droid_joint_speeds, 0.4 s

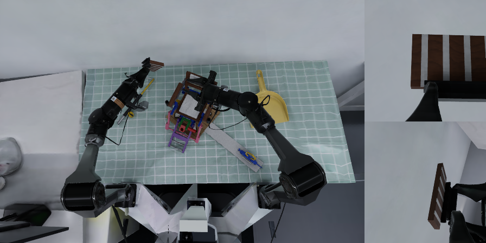R joints 26 89 -71 80 34 74, 364 17 324, 46 84 -30, -88 39 -26, 31. L joints 4 80 -52 65 -42 66, 414 182 337, 82 -57 -7, 26 48 -84, 63. Camera 0 -11 1062, 30 6 -95, 1 -100 -6

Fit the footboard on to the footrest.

[0.00, 0.00, 0.00, 0.00, 0.00, 0.00, 0.68, -0.10, 0.03, 0.05, 0.06, -0.14, 0.26, 0.78]
